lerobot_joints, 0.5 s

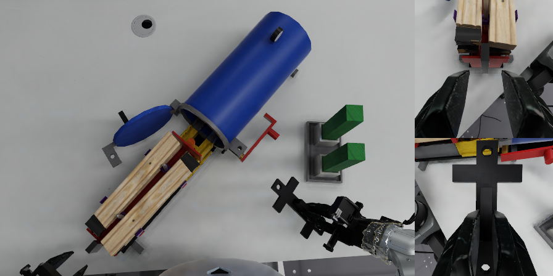R joints 53 -59 -34 -37 46 25 56, 145 -175 126, 41 70 -58, 78 -61 -18, 10. L joints 72 32 57 -37 -31 9 -73, 68 246 142, 53 -49 -69, -68 -74 0, 32. Camera 123 12 839, 23 -1 -97, -4 -100 0
{"right_j1.pos": 53.3, "right_j2.pos": -58.6, "right_j3.pos": -33.8, "right_j4.pos": -37.5, "right_j5.pos": 45.6, "right_j6.pos": 25.3, "right_j7.pos": 56.1, "right_grip.pos": 12, "left_j1.pos": 72.3, "left_j2.pos": 32.4, "left_j3.pos": 56.6, "left_j4.pos": -36.7, "left_j5.pos": -31.4, "left_j6.pos": 9.2, "left_j7.pos": -73.5, "left_grip.pos": 38}

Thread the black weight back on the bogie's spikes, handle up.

{"right_j1.pos": 30.5, "right_j2.pos": -62.2, "right_j3.pos": -16.2, "right_j4.pos": -35.6, "right_j5.pos": 55.2, "right_j6.pos": 23.3, "right_j7.pos": 61.4, "right_grip.pos": 0, "left_j1.pos": 72.3, "left_j2.pos": 32.4, "left_j3.pos": 56.6, "left_j4.pos": -36.7, "left_j5.pos": -31.4, "left_j6.pos": 9.2, "left_j7.pos": -73.5, "left_grip.pos": 39}
